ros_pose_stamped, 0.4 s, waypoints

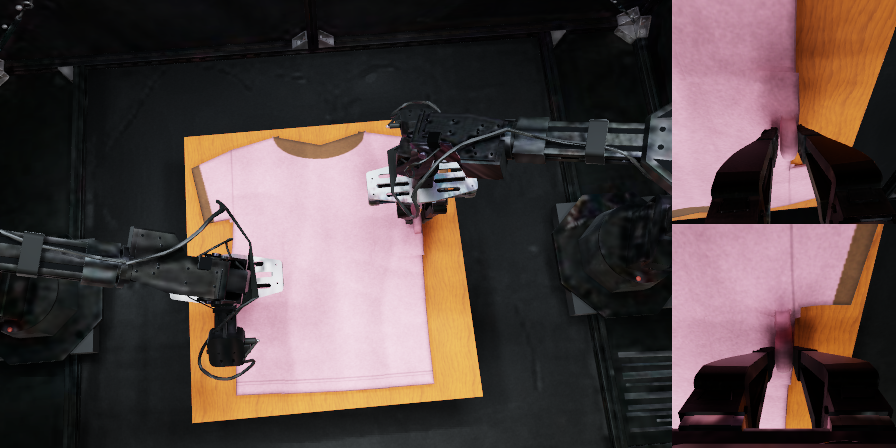R 63 -137 123, -20 -4 -98, 0 -100 4, 11. L -4 143 127, 20 3 -98, 0 100 3, 11. Camera -182 2 1051, 26 -2 -97, -8 -100 0
right_pose: {position: {x: 0.0634, y: -0.1365, z: 0.1228}, orientation: {x: 0.995, y: -0.002, z: -0.100, w: 0.019}}
right_gripper: {position: 0.0113}
left_pose: {position: {x: -0.0041, y: 0.1426, z: 0.1270}, orientation: {x: 0.001, y: 0.995, z: 0.014, w: 0.098}}
left_gripper: {position: 0.0106}

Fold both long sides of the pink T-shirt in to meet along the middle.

right_pose: {position: {x: 0.0643, y: -0.1337, z: 0.1310}, orientation: {x: 0.995, y: -0.003, z: -0.096, w: 0.007}}
right_gripper: {position: 0.0000}
left_pose: {position: {x: -0.0042, y: 0.1406, z: 0.1331}, orientation: {x: 0.004, y: 0.995, z: 0.007, w: 0.096}}
left_gripper: {position: 0.0000}
